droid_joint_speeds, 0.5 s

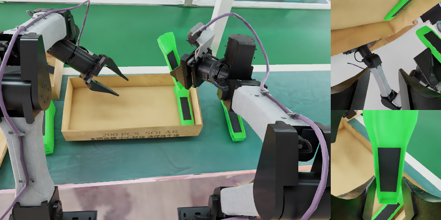R joints -3 77 44 9 -45 -21, 376 -113 194, 67 68 -29, 72 -69 7, 41. L joints -2 122 98 -77 52 -32, 342 55 157, -14 -78 -61, 64 -54 55, 46. Camera -124 3 718, 56 -11 -82, -6 -99 9

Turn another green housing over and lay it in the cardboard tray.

[0.35, 0.49, -0.30, 1.57, -0.45, -0.04, 0.67, 0.20, -0.04, -0.22, 0.00, 0.21, -0.02, 0.47]
